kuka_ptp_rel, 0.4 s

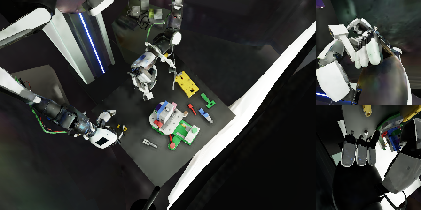R joints -41 -40 57 25 2 -22, 389 -212 98, 4 95 -30, -86 18 47, 51, tips 35 112 71, 39 36 78, 22 74 5, 36 74 -9, 47 74 -25. L joints 35 -64 56 46 -53 81, 391 -41 161, 17 -58 -80, -9 -81 57, 14, tips 44 -91 73, 42 -48 75, 28 -73 16, 41 -70 3, 56 -67 -11. Camera 691 -271 1244, -19 19 -96, 70 71 0

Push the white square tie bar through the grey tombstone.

R: PTP_REL {A1 1.07, A2 -15.49, A3 18.50, A4 38.87, A5 -24.81, A6 -25.77}
R: GRIP(47.3)
L: PTP_REL {A1 -4.06, A2 2.77, A3 -3.21, A4 28.71, A5 10.76, A6 -7.64}
L: GRIP(0.0)
